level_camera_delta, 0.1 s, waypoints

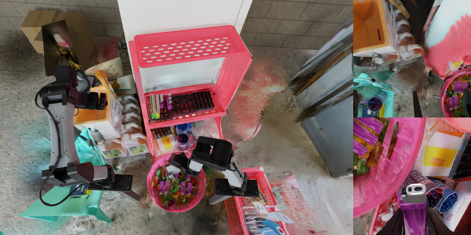R 19 1088 322, -25 84 48, -49 -54 69, 22. L -348 678 447, 4 88 47, 100 -1 -6, 98. Camera 981, 0 88 48, 100 0 0

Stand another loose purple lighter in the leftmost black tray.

R487417538500564553494 L500500500500500500501
